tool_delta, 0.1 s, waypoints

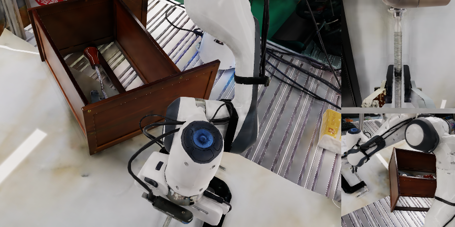R 88 746 274, -3 100 0, -91 -2 42, 12. Camera 776, 9 79 61, 99 -11 0

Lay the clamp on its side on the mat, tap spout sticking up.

R499501506512500500488
